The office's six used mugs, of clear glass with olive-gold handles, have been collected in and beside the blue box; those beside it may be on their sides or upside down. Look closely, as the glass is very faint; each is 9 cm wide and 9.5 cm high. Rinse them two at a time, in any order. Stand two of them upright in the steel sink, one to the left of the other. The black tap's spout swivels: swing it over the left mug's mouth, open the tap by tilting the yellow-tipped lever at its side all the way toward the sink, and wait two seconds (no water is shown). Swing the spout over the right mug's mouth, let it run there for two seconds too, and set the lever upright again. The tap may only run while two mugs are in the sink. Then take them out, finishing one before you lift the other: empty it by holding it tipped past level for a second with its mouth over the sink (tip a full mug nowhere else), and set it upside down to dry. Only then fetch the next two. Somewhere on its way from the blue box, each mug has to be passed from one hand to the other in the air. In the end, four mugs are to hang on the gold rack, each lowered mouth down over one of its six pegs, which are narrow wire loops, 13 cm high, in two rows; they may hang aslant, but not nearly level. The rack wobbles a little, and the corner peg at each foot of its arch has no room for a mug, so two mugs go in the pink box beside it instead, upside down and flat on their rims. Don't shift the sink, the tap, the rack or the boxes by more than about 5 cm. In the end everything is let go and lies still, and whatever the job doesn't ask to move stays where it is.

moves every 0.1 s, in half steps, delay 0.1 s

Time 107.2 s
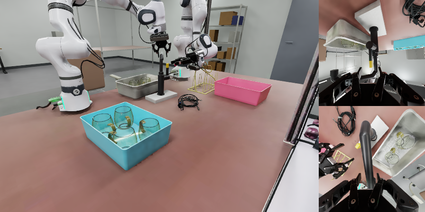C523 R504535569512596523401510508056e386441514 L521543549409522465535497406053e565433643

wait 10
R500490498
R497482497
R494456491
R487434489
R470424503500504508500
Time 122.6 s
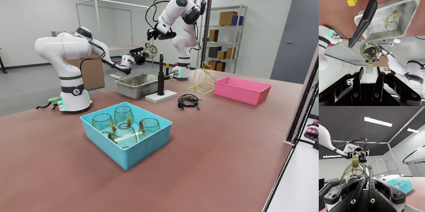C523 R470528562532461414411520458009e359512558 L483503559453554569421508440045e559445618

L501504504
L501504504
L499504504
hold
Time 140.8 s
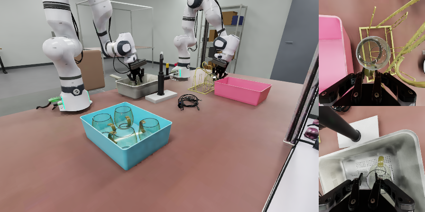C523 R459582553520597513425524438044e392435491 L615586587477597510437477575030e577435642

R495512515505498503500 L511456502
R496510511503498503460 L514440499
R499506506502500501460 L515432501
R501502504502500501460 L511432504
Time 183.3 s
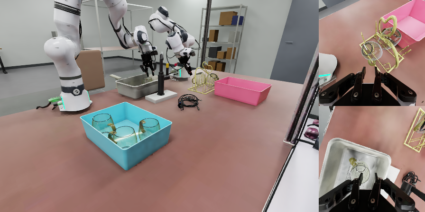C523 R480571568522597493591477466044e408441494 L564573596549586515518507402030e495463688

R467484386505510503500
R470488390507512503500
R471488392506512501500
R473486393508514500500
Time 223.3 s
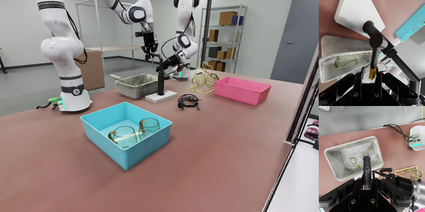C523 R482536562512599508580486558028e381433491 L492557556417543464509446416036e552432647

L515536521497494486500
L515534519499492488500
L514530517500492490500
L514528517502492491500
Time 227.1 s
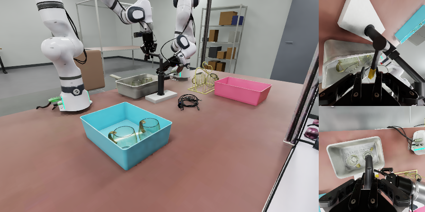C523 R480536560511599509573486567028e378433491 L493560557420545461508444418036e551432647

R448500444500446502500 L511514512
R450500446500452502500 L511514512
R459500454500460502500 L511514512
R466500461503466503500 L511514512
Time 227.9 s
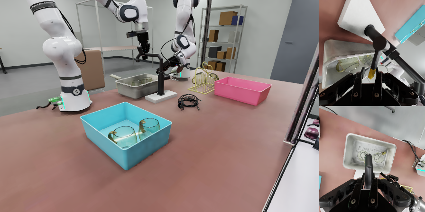C523 R472536548508599511541487591028e366433489 L493560557420545461508444418036e551432647

R481500480505478503500 L511514512
R481500480505478505500 L511514512
R482500484505484503500 L511514512
R485500489505488503500 L511514512
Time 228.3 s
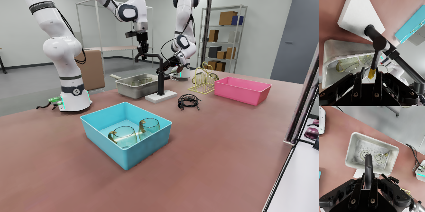C523 R471536546506599511533487593028e364433488 L493560557420545461508444418036e551432647

R486500495505492503500 L511514512
R489500496505494503500 L511514512
R489500498505496505500 L511514512
R489500498505496505500 L511514512
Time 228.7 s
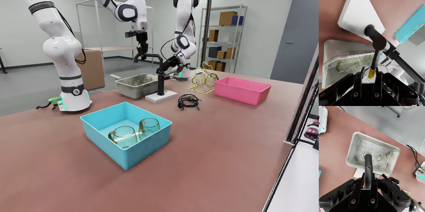C523 R471536545506599512531487594028e363433488 L493560557420545461508444418036e551432647

R490500500503496503500 L511514512
R492500500 L511514512
R494502499 L511514512
L511514512
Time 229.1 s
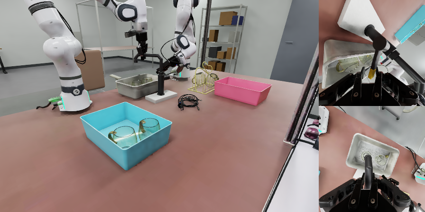C523 R470536545505599513530486594028e363433488 L493560557420545461508444418036e551432647

L511514512
L511514512
L511514512
L511514512
L511514512
L511514512
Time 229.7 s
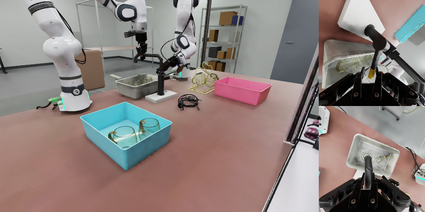C523 R469536544504599513530486594028e362433488 L493560557420545461508444418036e551432647

R504500501 L511514512
R504498501 L511514512
R504498501 L511514512
R504498501 L511514512
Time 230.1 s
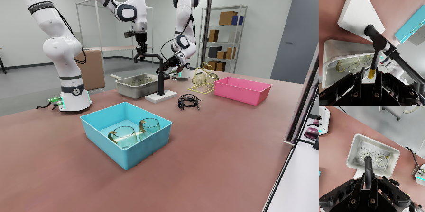C523 R469536544504599513530486594028e362433488 L493560557420545461508444418036e551432647

R504498501 L511514512
R504498501 L511514512
R504498501 L511514512
R504498501 L511514512
R504498501 L511514512
R504498501 L511514512
R504498501 L511514512
R504498501 L511514512
R504498501 L511514512
R503498503 L511514512
L511514512
L511514512
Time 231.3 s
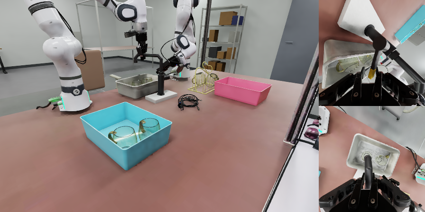C523 R469536544505599513530486594028e362433488 L493560557420545461508444418036e551432648

L511514512
L511514512
L511514512
L511514512
L511514512
L511514512
L511514512
L512508509
L514502509506498499500
L519486502511500504500
L524472496518500508500
L532456488527500518500
L538444479533500525500
L539438466536500531500
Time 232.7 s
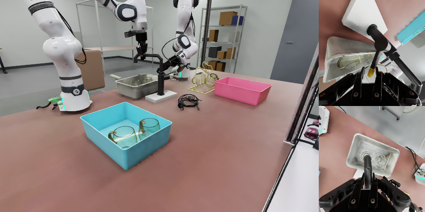C523 R469536545505599513530486594028e362433488 L495557557417543465513454412036e552431648

L539438458536502533500
L540442450537502535500
L542448443538500538500
L545456436539500542500
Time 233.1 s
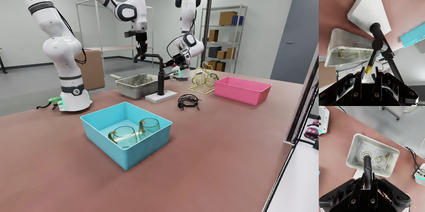C523 R469536545505599513530486594028e362433488 L500551554411538473517473405036e558432645

L550462431539500542500
L551472429531498538500
L551478429524498531500
L541484439513500522500
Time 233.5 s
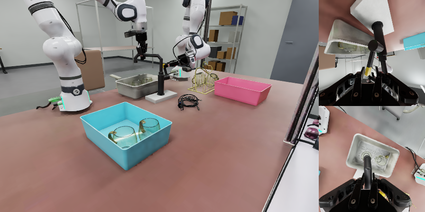C523 R469536545505599513530486594028e362433488 L505548548407529477521491403036e570435638

L532484453508502515500
L523484466506502509500
L517484477505502505500
R503502505500504500500 L516484482
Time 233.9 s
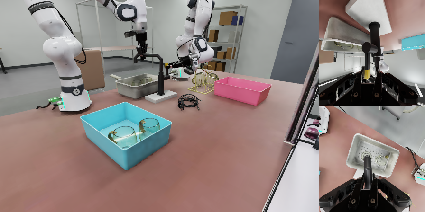C523 R469536545505599513530486594028e362433488 L508549543405523477522496403036e579439633

R506502509500510500500 L515484484
R512502524500522500500 L515484484
R517502537500534500500 L515484484
R526502549500542500500 L520484489500502502518
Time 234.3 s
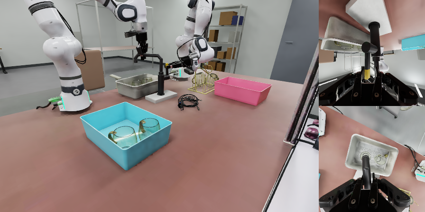C523 R470536546506599513537486592028e363433488 L508548542405524478522497402036e579439633

R532502558500546500500 L522484499500502502518
R540502558499548502500 L534482513500500502517
R546500555500550502500 L544484529
R551500552500550502500 L553484541
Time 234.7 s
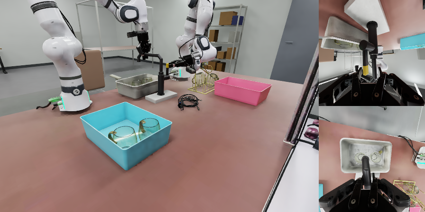C523 R474536554509599510562486578028e369433490 L513545541405522478522497402054e580439634

R555500551500550502500 L558484546
R560500546500550500500 L548490546
R564500545502550500500 L533494546501502494500
R567500540502550500500 L515500540503502493500
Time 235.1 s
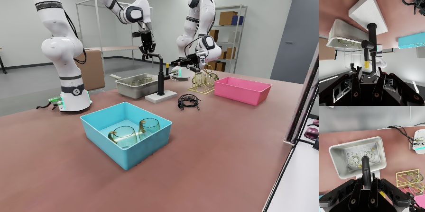C523 R480536560512599507580486558028e379433491 L521542543405520478522497403054e581438636

R568500537502550501500 L504504534503502493500
R571500531502550501500 L499504531503502493500
R572500526502550501500 L499504529503502493500
R568500519502550501500 L498504527501502494500
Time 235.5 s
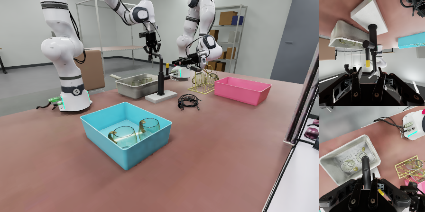C523 R489536565514599504593485534028e390435491 L522542544405520478522497403054e579437637

R563498514501544504500 L498504527501502494500
R550496511500536502500 L500504525
R543494506499528502500 L502502516
R536492504499524502500 L504500507
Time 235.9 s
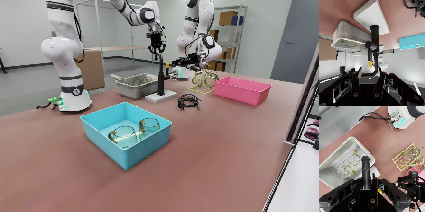C523 R496537567514599502598485514028e399437490 L521543547405522479521497402054e578437638

R530492503498520500500
R529492501498518500500
R527492502498516500500 L501500496
R525492502498514500500 L499500496
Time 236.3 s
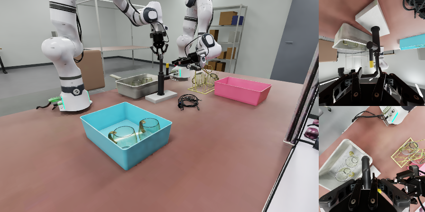C523 R500537567514599501599486502028e404439490 L522543548405524479521497402054e575435640

R527492502498514500500 L499500496
R521492501498510499500 L499500496
R516490500498506499500 L497500497
R510490500 L497500497
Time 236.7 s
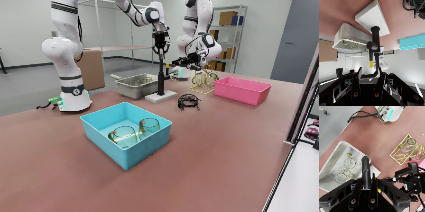C523 R502537567514599500599486496028e407440491 L522543548405524479521497402054e575435640

R508490500 L499500496
R508490498498500499528 L499500496
R508490498498500499528 L499500496
R508490498498500500528 L499500496
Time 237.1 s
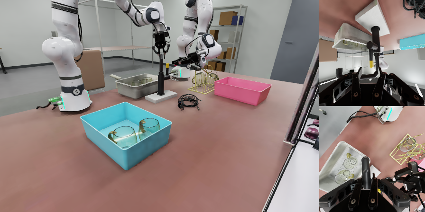C523 R503537567514599500599486495034e407440491 L522543548405524479521497402054e575436640

R501494498498500500515 L499500496
L499500496
R496502499 L499498494
R494502499 L501498494
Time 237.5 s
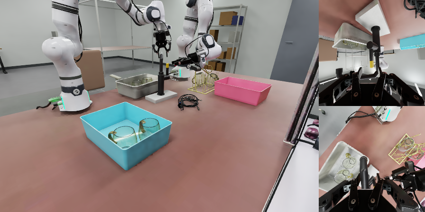C523 R504536567514599499599486495056e408440491 L521543548405523479521497402054e576436639

R496502499 L501498494
L501498494
L501498496
hold
hold
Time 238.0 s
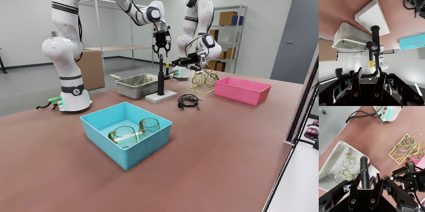C523 R504536567514599499599486495056e408440491 L522543547405523479521497402054e576436639

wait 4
R498492499
R496484499
R493458497
R489434498
R476414495499490502500
R463404492499482504500
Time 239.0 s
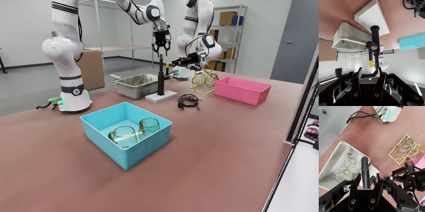C523 R503533568514599498599486496056e406440491 L522543547405523479521496402054e576436639

R444418490498468509500
R435438484496456511500
R430462483495450514500
R430482481495448514500
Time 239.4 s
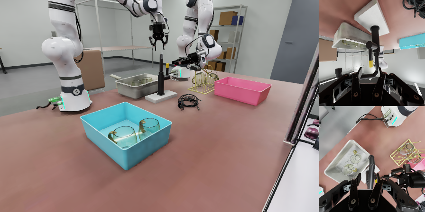C523 R497523567511599497599489510056e401438491 L522543547405523479521496402054e576436639

R432502481493448514500
R434516481493446514500
R436528482495446514500
R441536485495446514500
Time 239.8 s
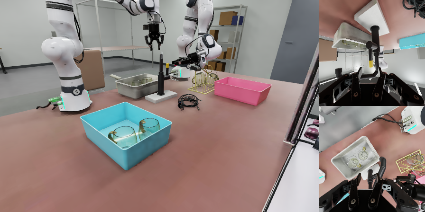C523 R488524566506600493593497536056e397436491 L522543547405523479521496402054e576436639

R445546484495448514488
R450554487495448514488
R457562490495448514488
R464570494496446511500
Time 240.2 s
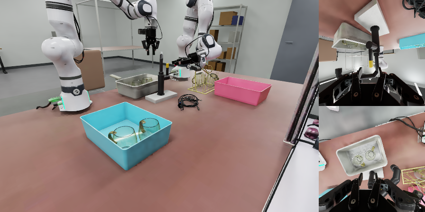C523 R480533564500599488579507561044e396436492 L522543547405523479521496402054e576436639

R471578501496446511500
R478586503496444511500
R483592508497444513500
R486594511497444513500
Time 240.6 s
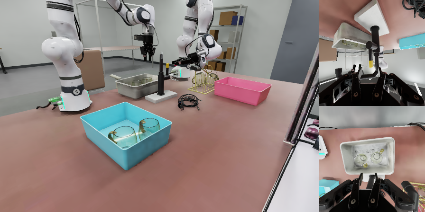C523 R475543563498599484563514576044e398437492 L522543547405523479521496402054e576436639

R491592514497446513500
R493584514497450513500
R495568515498458511500
R499556515500464510500
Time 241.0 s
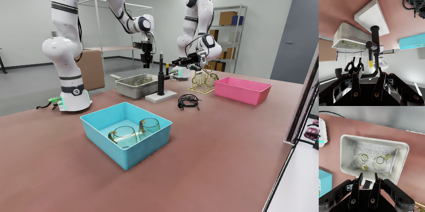C523 R473556563496598479542521588044e406440493 L522543547405523479521496402054e576436639

R503544512502470508500
R505536511501474506500
R507530511501476506500
R505526511501480504500
